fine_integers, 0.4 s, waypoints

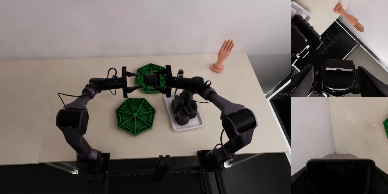R 362 -16 259, 42 82 -40, -64 -4 -76, 74. L 371 84 240, 30 -91 -27, 67 0 74, 62. Camera -178 41 1010, 50 0 -86, -1 -100 -1
36245,-1639,25932,-17033,10049,704,7385,37125,8360,24037,16225,8950,-2545,6185

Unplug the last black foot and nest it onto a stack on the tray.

36230,-1763,25617,-16984,10207,702,5728,37707,8099,24395,16086,8842,-2427,6205
